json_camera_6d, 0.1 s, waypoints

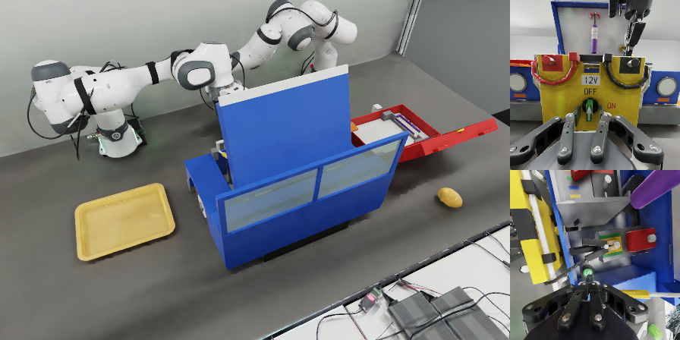R -85 -95 1258, 11 84 53, 25 49 -84, 0. L -26 -124 1507, 42 64 -64, -91 26 -33, 40. Camera 1077, 0 -70 -71
{"right": {"position": [-0.085, -0.095, 1.258], "rotation": [0.961, -0.227, 0.157, 0.252, 0.489, -0.835], "gripper": 0.000}, "left": {"position": [-0.026, -0.124, 1.507], "rotation": [0.051, -0.721, -0.692, -0.907, 0.257, -0.334], "gripper": 0.040}}

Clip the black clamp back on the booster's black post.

{"right": {"position": [-0.085, -0.095, 1.258], "rotation": [0.964, -0.225, 0.145, 0.240, 0.490, -0.838], "gripper": 0.000}, "left": {"position": [-0.023, -0.124, 1.508], "rotation": [0.047, -0.717, -0.696, -0.905, 0.265, -0.334], "gripper": 0.040}}
